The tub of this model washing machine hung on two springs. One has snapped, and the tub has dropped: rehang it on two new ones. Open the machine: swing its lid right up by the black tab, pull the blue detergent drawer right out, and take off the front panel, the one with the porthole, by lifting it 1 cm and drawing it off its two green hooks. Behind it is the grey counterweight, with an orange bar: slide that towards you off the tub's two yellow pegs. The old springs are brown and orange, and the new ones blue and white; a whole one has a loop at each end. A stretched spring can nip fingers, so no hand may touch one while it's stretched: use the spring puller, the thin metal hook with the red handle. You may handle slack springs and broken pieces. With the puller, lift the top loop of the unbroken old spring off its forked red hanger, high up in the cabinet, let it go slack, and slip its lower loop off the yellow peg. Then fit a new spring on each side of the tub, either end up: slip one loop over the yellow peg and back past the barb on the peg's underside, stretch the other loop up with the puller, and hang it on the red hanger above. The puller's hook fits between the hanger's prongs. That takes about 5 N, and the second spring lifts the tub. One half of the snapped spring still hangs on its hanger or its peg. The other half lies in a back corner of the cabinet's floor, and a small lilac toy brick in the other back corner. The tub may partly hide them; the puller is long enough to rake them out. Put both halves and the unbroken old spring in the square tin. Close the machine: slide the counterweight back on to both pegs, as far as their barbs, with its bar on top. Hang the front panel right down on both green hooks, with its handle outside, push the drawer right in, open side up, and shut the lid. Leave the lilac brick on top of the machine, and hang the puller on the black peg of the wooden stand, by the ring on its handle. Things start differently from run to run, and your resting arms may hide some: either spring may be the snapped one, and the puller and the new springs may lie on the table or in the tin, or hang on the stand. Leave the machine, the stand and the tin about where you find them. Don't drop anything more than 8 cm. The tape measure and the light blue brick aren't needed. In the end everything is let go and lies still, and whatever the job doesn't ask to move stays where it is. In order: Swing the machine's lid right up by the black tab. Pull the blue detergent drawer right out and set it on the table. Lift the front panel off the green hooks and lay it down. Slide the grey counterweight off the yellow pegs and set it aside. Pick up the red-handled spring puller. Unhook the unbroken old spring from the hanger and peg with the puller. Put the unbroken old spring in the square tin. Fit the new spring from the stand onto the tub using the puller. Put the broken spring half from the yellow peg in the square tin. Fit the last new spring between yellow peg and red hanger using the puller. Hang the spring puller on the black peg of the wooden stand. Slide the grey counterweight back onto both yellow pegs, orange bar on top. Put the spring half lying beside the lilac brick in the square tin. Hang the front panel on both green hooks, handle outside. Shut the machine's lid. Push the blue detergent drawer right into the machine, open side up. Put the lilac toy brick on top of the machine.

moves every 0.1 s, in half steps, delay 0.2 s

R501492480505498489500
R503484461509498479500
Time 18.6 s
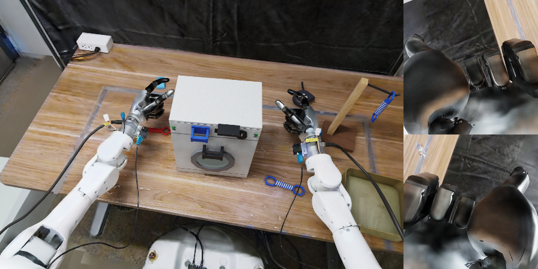C557 R565681399429475566446458426095e586659250 L474679409592482534478548585095e412658275

R502472431517496463494
R501464407522492455494
R497460395523492450493
R495460394525492448500
R485454395525492450493
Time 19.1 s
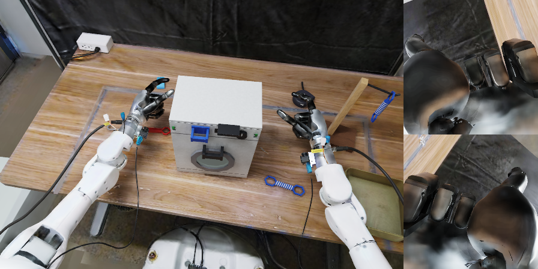C557 R565674385421488560441485420089e594655239 L474679409592482534478548585095e412658275

R482452398525494450495
R470448399527492450492
R464446402527492450495
R457444407530492451492
R451444412530494451494
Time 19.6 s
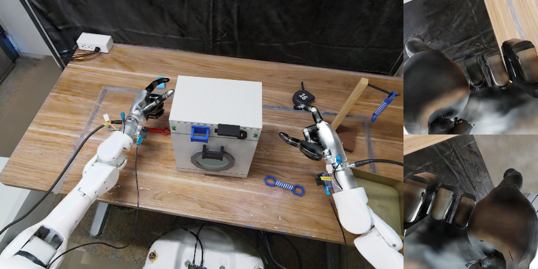C557 R560660358418514556452536420074e607642220 L474679409592482534478548585095e412658275

R442446419530496451490
R435444424530496451493
R426446436530496453489
R422448446532498453493
R418458465532502453489
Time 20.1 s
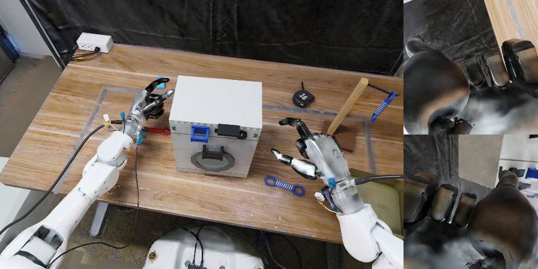C557 R547648341426532558477569432057e612630208 L474679409592482534478548585095e412658275

R416464479530504455492
R430478494522504467493
R443484500517502477500
R470494502509500489500
R486496500
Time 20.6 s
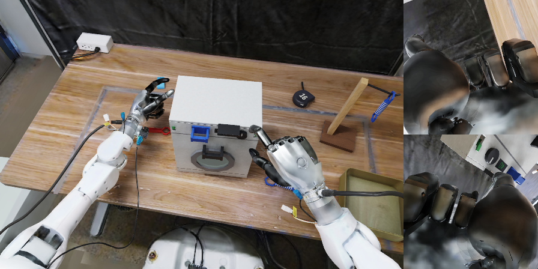C557 R529641335442543570506587452040e612629205 L474679409592482534478548585095e412658275

hold
hold
hold
R489506510
R479512521500502500500
R470516530
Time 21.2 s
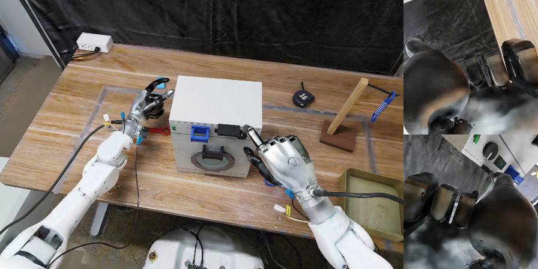C557 R526640336443543570509588454039e611631208 L474679409592482534478548585095e412658275

R467518535
R467516535
R470514532500502502500
R482506519500502502486
R493502507500500502486
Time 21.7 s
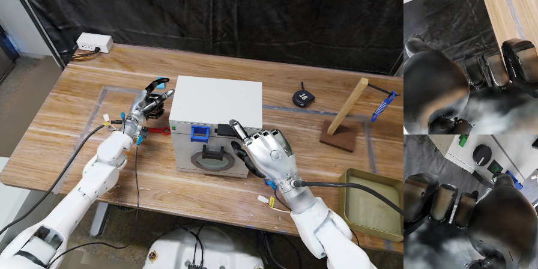C557 R519645343444543571509588453039e608639214 L474679409592482534478548585095e412658275

R500500502500500500495
hold
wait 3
R501478506508496501500
R503456510515492504500
R507436521513492504500
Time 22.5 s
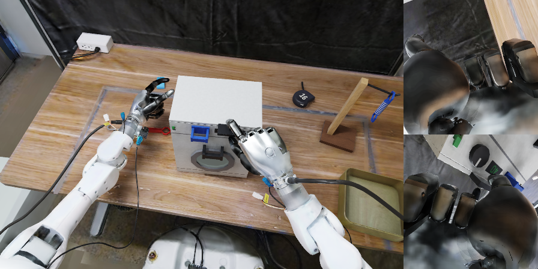C557 R517645344444542571508588454024e607642217 L474679409592482534478548585095e412658275

R510424531511492505500
R511416539506494503500
R512418545503494504500
R511422551499496504500
R512426557495498505500
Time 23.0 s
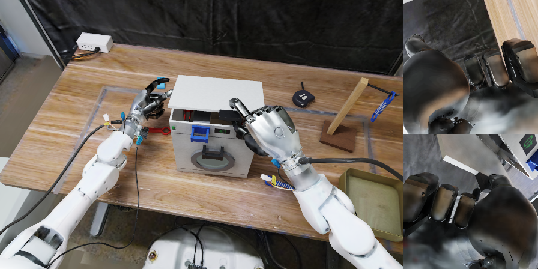C557 R519630350437535569506591459024e609641224 L474679409592482534478548585095e412658275

R513432565489500506500
R514436569487500506500
R514442573479504507500
R513448577473506506500
R511452577466506505500
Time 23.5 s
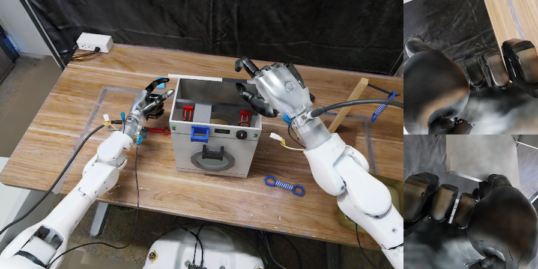C557 R521616365434540563502585448024e609640239 L474679409592482534478548585095e412658275

R511456579462508505500
R512462583458510504500
R510470583456510502500
R506476570464508501500
R504480556474504502500
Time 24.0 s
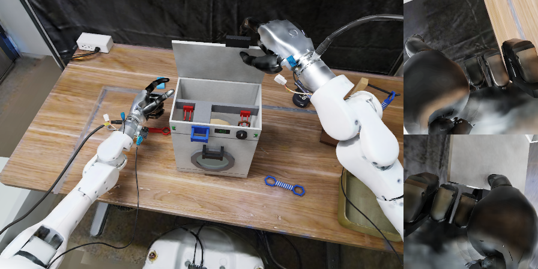C557 R524610383436559549494560421024e607637260 L474679409592482534478548585095e412658275

R500486532488502502500
R502492514
hold
hold
hold
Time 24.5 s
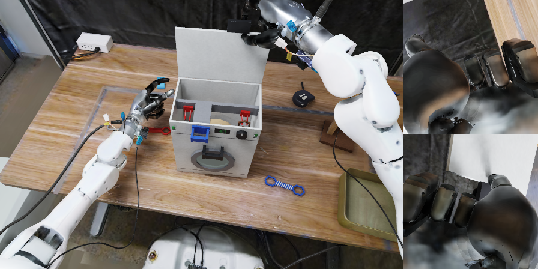C557 R525607392436565541491547412024e604631273 L474679409592482534478548585095e411658275

R515486492500500498507 L489492491509502509500
R528472484500500500507 L477484483516504516500
R545454474502500500512 L459474469528506528500
R552452466504500499510 L448468459540508537500
R559478445514500496505 L445460455544510538500
R562508427522498495500 L449464453542510539500
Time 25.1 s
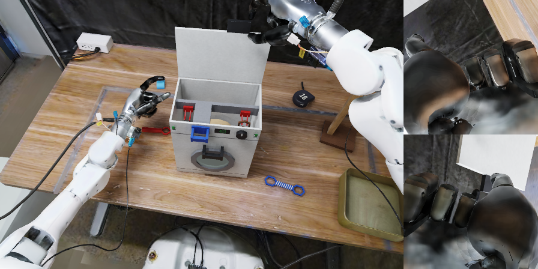C557 R530602389436565541492547412034e607630269 L470675404596491528476530592095e407656274

R553558416518498496500 L457462450544510538494
R545586419514498496500 L461460449544512538494
R535604420512498496500 L466460448543514536500
R532608425510498497500 L472456447543516536500
R526612426508498497500 L482456446543518536500
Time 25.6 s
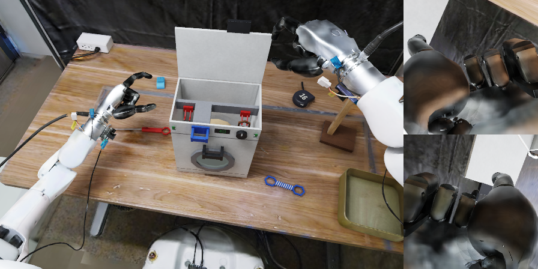C557 R542608371437559550496562422036e613634244 L460665390597516518484484598090e396649273

R524610428510500499500 L488450445545518536500
R525612430510502499500 L498450444543520534495
R524614428508502499500 L506446441543524534495
R522612428508504499500 L514450441541526535500
R522610428510506501500 L520448443539528535500
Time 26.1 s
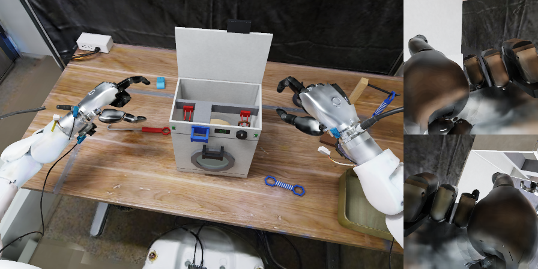C557 R547634352438554557499573431036e605642214 L459655374589545512516446582084e387640274

R520608427512508500500 L530450443540530537496
R520608427514508500500 L537450444538530537500
R517604423514510502500 L543454447536532537500e472440518
R519604423514512502500 L549462449534532542500e475432526
R515584435512510500500 L556470450532534544496
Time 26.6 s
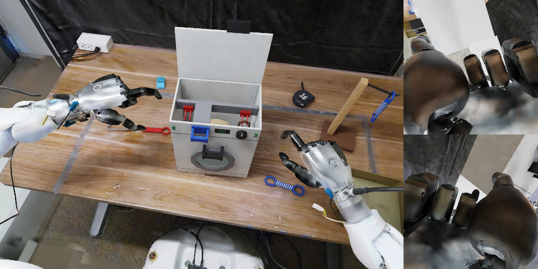C557 R552655337443546568498582442036e595645196 L466647361574566509551436557080e382631276

R513566452508508501500 L560474453530534544500
R507534477504506501500 L563478461528534544500
R503518492 L566478465526534545500
L567484472527534547500
Re486508498 L568486480527532549500
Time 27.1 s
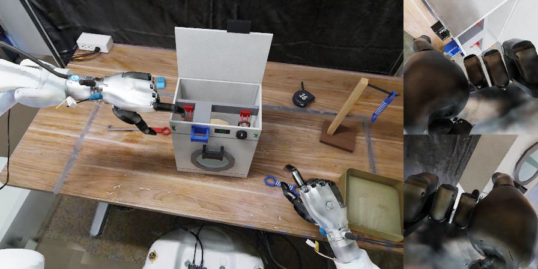C557 R555670326448540575494587450036e586646187 L479642350546588511585452523076e381617288

Re484510498 L567492487525532549494e561432603
L566496493523530549494
L550498497518524540500
L538496501514518530500
L517500504508508517500
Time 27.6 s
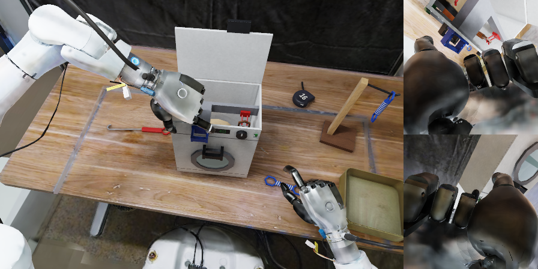C557 R554671325448539576493587450036e584647187 L496641345509597522599492491070e394604310

L508498501503504506500
hold
hold
hold
hold
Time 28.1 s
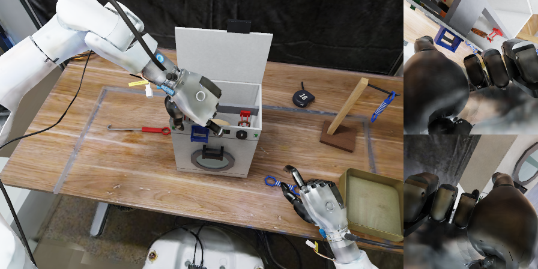C557 R555671325448540576494587450036e584647187 L498641346503597525599500487070e400599316

L501514504
L503526506
L505536507
L505538507
L505538507
L505534505
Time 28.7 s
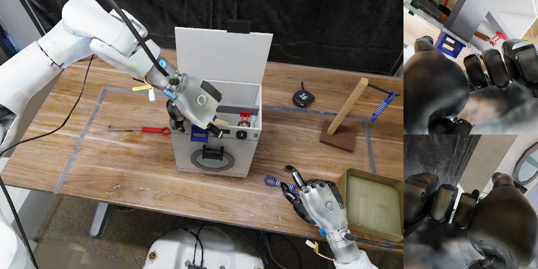C557 R555671325448540576494587450036e584647187 L498646348502596526599501487070e401602316

L504520501e498502498
L502506500e494492499
hold
hold
L500500500500500500495
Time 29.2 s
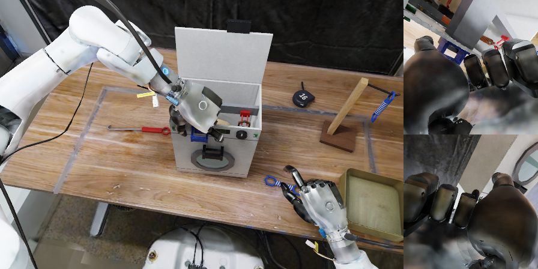C557 R555671325448540576494587450036e584647187 L499652349503597525599500487070e402605316

L500500500500500500495
L500500500500500500489
L500500500500500500489
L500500500500500500489
L500500500500500500489
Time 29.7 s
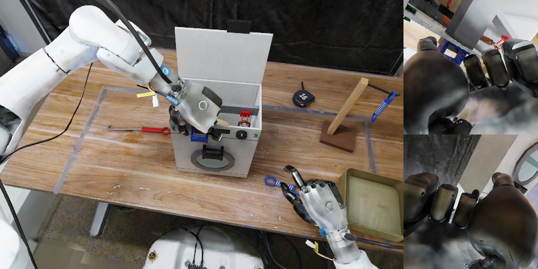C557 R555671325448540576494587450036e584647187 L499652349503597525599500487056e402604316

L500500500500500500489
L500500500500500500489
L500500500500500500492
L500500500500500500495
L500500500500500500495
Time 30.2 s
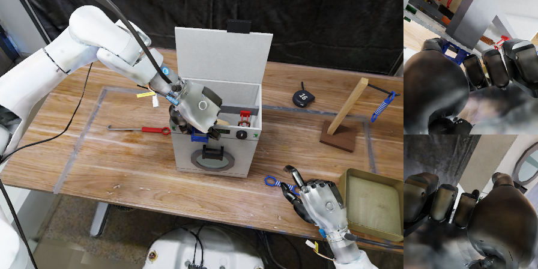C557 R555671325448540576494587450036e584647187 L499652349503597525599500487041e402604316

L500500500500500500505
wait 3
L497500478
L494500456
L493502436
L492502430
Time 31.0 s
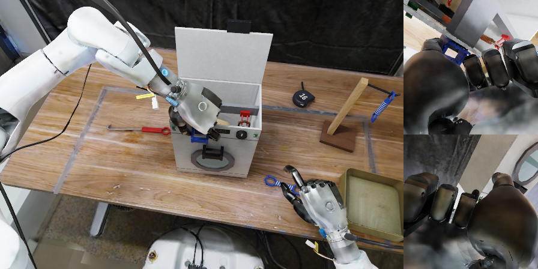C557 R555671325448540576494587450037e584647187 L498651346503597525599500488041e400604314

L487502421498500500500
L482502414496498501500
L452508428477492509500
L423514444458486518500
L400522480453476523500
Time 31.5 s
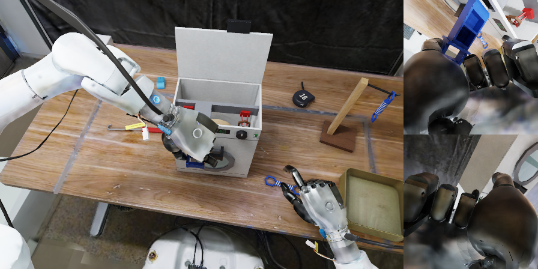C557 R555671325448540576494587450037e584647187 L494651325501598517599501489041e390603306

L395524497453470525500
L393526529463464523500
L396528553473462522500
L410528577488462518500
L424528591498464514500
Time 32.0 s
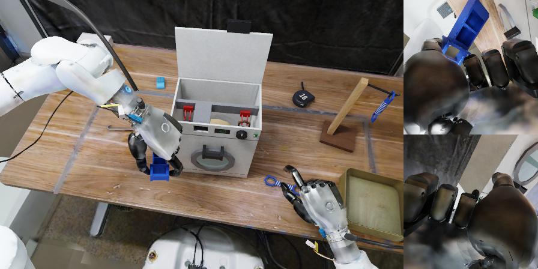C557 R555671325448540576494587450037e584647187 L471656325485597482598517509041e384599301

L442526603506464511500
L451526608512466510500
L465524610515468508500
L475526611517470506500
L483530611519472503500
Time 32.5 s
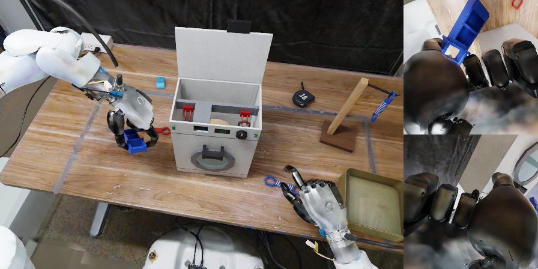C557 R555671325448540576494587450037e584647187 L455663348479596479588528538041e383598300

L489532611521472503500
L495536610521472503500
L501540607521474503500
L509546604520476501500
L512550601518476501500
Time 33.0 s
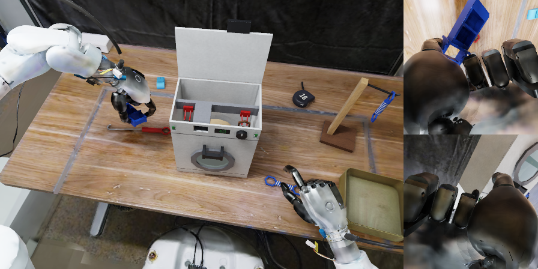C557 R555671325448540576494587450037e584647187 L451673380478597493573521565041e388602304

L518556596516476500500
L521562594516476498500
L526570587514476496500e550552523
L530578583512476496500e558554526
L540586571509478493500
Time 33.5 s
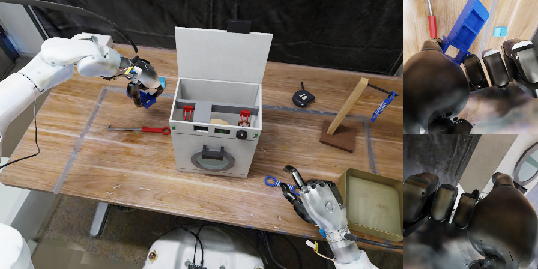C557 R555671325448540576494587450037e584647187 L454684403477597505559510580041e396609310

L542590567507480493500
L535592550503484494500
L528590539499486494500
L511576521500490498500
L499564506
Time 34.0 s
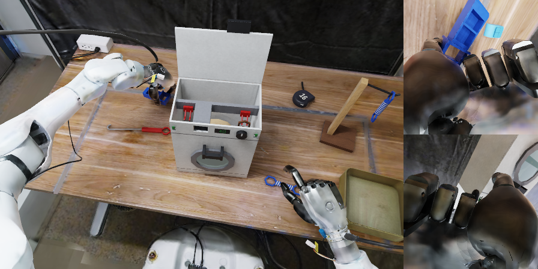C557 R555671325448540576494587450037e584647187 L464704421482598509546500589041e412620316

L494544501
L495534497
L497516496
L499508496
L500504498
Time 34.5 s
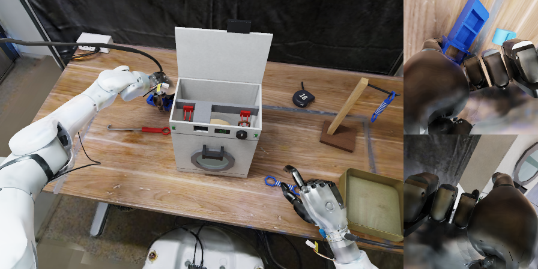C557 R555671325448540576494587450037e584647187 L465715423482598509543500590041e422623318

L500504498
hold
hold
hold
L500502498498500500528
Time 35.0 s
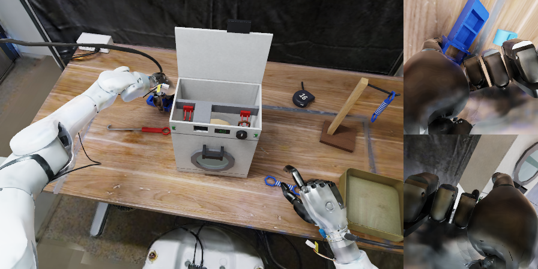C557 R555671325448540576494587450037e584647187 L465716423482598509543500590041e422623318

L500500498498500500528
L500498500500500500516
hold
hold
hold
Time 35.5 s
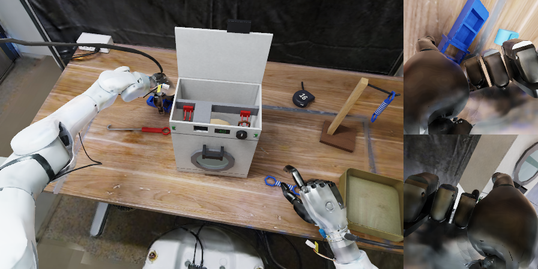C557 R555671325448540576494587450037e584647187 L465716422482598508543500590063e422623318

hold
L502478500
L506454497
L507424493502502498500
L506408487503506495500
L490396473505514493500
